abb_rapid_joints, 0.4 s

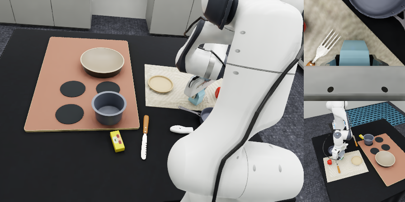R joints -10 30 -7 -126 8 155 -15, 523 -171 54, 0 0 -100, -59 81 0, 47. Camera -202 251 727, 69 -21 -69, -15 -98 15
MoveAbsJ [-9.9,29.5,-7.3,-125.8,8.5,154.8,-14.9], vmax, fine, tool0;
g_MoveTo 46.6;

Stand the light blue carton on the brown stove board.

MoveAbsJ [-8.0,23.5,-8.0,-128.6,7.2,151.9,-13.0], vmax, fine, tool0;
g_MoveTo 0.5;
